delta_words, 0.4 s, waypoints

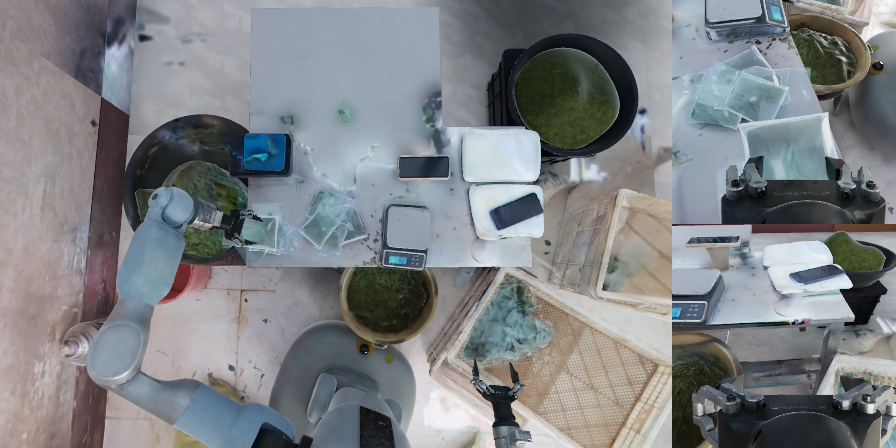R 459 1120 -301, 8 59 80, 100 -1 -9, 104. L -253 1096 86, 55 82 -15, -26 0 -96, 66. Camera 1253, -1 99 10, 100 1 0

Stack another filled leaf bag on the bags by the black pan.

L down 7 away 1 tipaway 0 close 6
